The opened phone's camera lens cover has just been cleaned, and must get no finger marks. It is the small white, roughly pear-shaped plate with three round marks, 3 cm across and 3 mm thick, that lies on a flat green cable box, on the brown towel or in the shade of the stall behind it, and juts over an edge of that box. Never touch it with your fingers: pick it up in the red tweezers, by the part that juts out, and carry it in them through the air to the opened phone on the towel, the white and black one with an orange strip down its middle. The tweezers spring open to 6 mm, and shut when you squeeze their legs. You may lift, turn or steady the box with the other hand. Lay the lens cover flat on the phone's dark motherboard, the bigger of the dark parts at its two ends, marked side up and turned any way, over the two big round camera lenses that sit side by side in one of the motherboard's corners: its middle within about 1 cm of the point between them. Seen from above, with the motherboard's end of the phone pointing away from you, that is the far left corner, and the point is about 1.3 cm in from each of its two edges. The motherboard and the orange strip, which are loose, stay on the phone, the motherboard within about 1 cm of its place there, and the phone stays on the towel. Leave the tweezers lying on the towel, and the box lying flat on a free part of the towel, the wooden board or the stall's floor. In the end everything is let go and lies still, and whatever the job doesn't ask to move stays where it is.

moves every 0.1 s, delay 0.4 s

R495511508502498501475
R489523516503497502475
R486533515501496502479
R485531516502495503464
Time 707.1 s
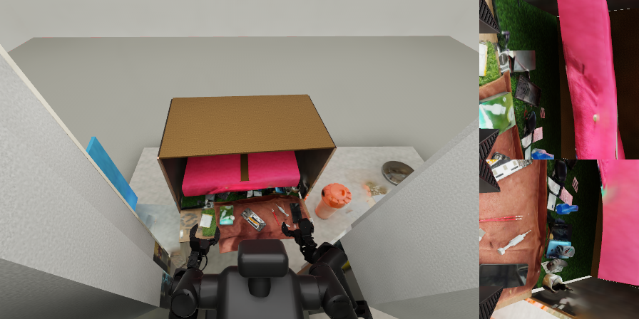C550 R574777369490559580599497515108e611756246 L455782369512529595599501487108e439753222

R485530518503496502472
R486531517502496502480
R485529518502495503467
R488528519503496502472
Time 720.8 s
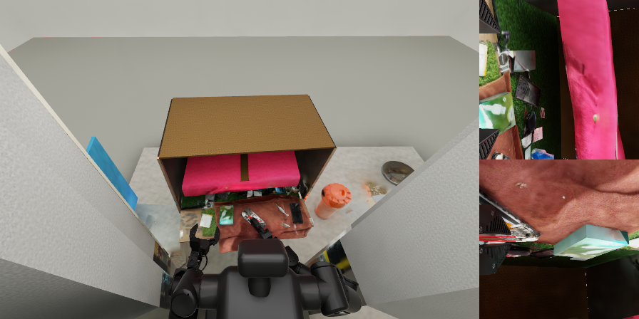C550 R519808384453531583489405530011e612761276 L455782369512529595599501487108e439753222

R503500497
R501500498
hold
hold
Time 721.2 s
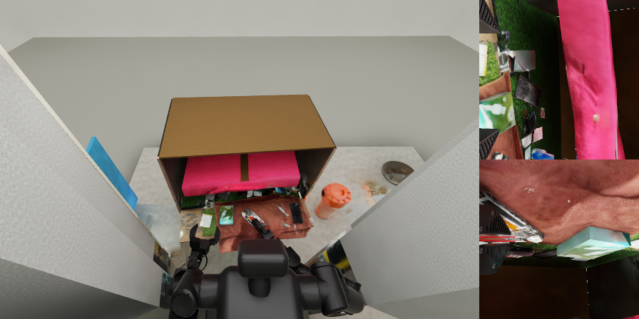C550 R521808382453531583489405530011e614760275 L455782369512529595599501487108e439753222

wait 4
R504496500499501502490
R507491501498502504490
R511492503495505508495
R513495504493507511500
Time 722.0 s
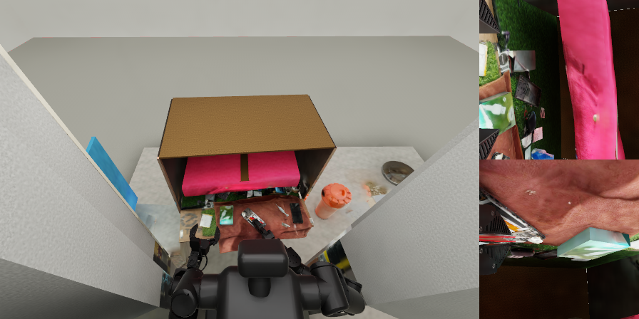C550 R522808382453531583489405530011e615760275 L455782369512529595599501487108e439753222

R515498504492508512500
R515499505492508513500
R514499505492509514497
R515500506491509514497
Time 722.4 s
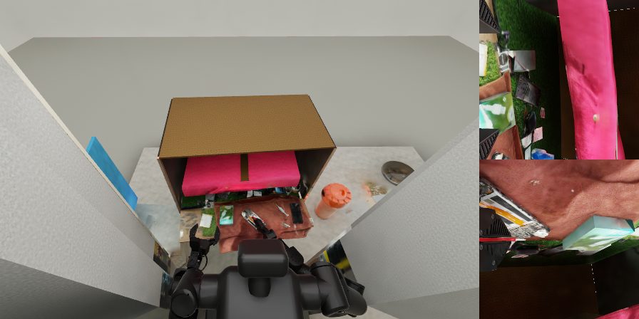C550 R526805383455532584502407536004e616759273 L455782369512529595599501487108e439753222

R514500505491509515497
R515499506491510515497
R514501505491509514497
R514500505492509514497
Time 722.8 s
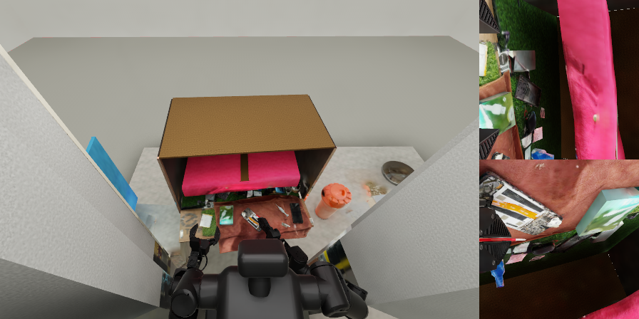C550 R532805385459533585525415546004e615759269 L455782369512529595599501487108e439753222

R514501505492509515498
R513501505491509515497
R514503506491510514497
R513503506491509514497
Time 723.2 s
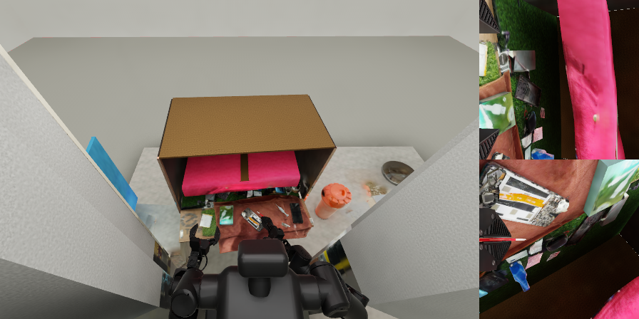C550 R538806387463536586549429551004e614760265 L455782369512529595599501487108e439753222

R513504506491509515497
R514503507492509515497
R514505506492509515497
R515506506491510514497
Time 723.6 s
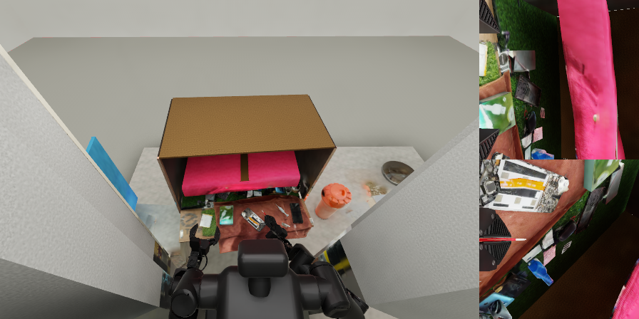C550 R543807388466539586569448551004e610761261 L455782369512529595599501487108e439753222

R515506505491510514498
R514504506492509515497
R514507505492508514498
R514509505493508512497
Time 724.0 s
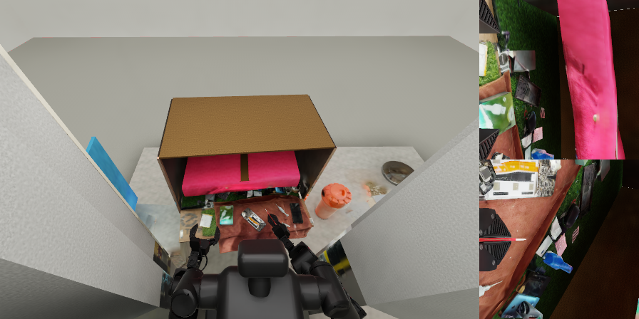C550 R549809391469542585585471545004e606763258 L455782369512529595599501487108e439753222

R509506503496505507498
R506506501497503505497
R504507501497503505497
R505508501497503505497
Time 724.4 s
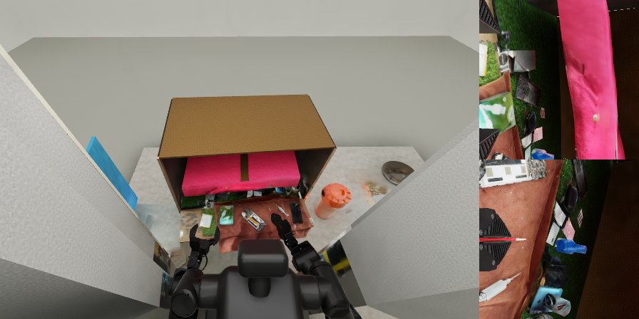C550 R555811393470545584593494536004e601765257 L455782369512529595599501487108e439753222

R502505501498502503498
R501505501e504499504
R500506501e505499505
R500508501499500501497
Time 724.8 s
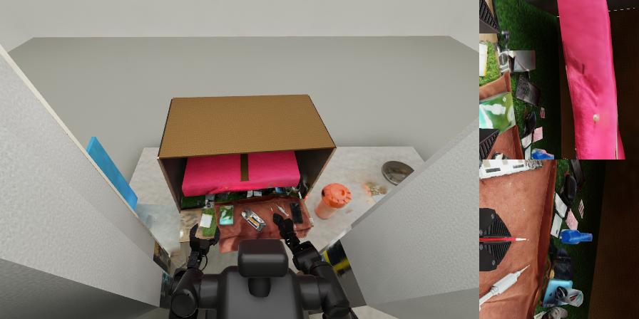C550 R557813393471546584595502532004e599765257 L455782369512529595599501487108e439753222

R499505501
R499502501500500501521
R499501500500500500521
R499501500500500500516
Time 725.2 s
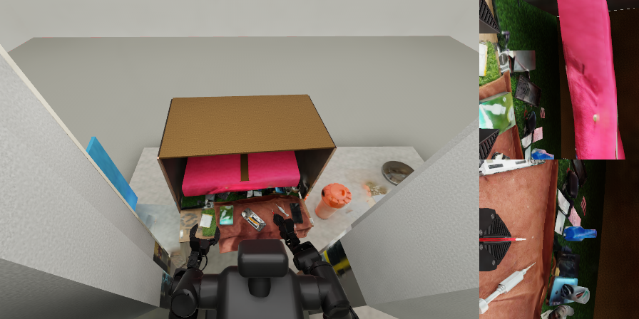C550 R558816393471546584595503531004e600765257 L455782369512529595599501487108e439753222

R498501500500500500506
hold
hold
hold
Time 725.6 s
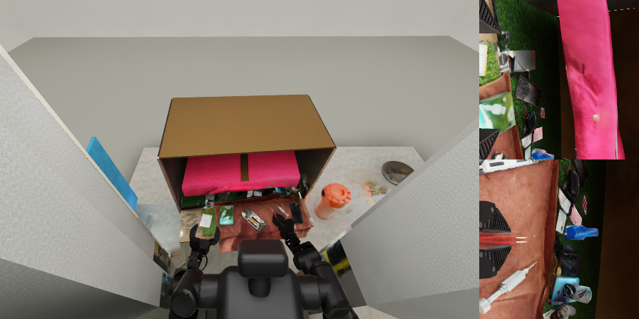C550 R558816393471546584595503531022e600765257 L455782369512529595599501487108e439753222

hold
hold
hold
hold
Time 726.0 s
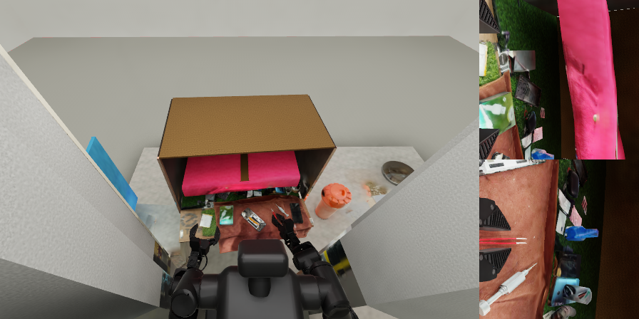C550 R557816394471546584595503531023e600765257 L455782369512529595599501487108e439753222

hold
R502487496
R503473492
R506462485500500500530
R509461478500500500530
R511460471501500500540
R513459466501500500538
R508476478500499500528
R503492493500499500515
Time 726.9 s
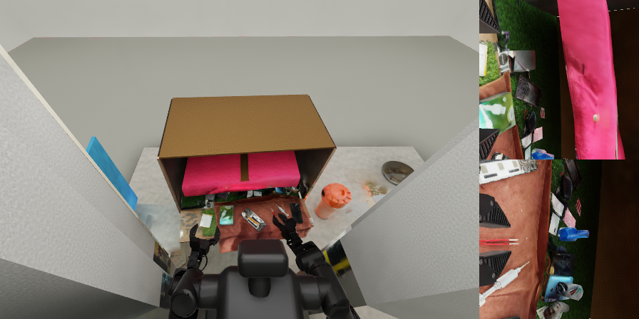C550 R559804388471547583595504531045e603762251 L455782369512529595599501487108e439753222

R500499499500500500505
hold
hold
hold
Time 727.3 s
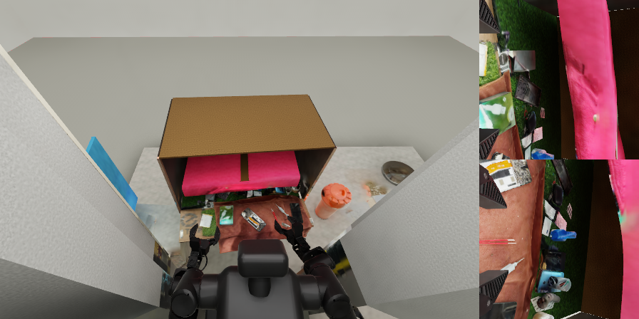C550 R562794379471547584595503531082e607757243 L455782369512529595599501487108e439753222

hold
hold
hold
hold
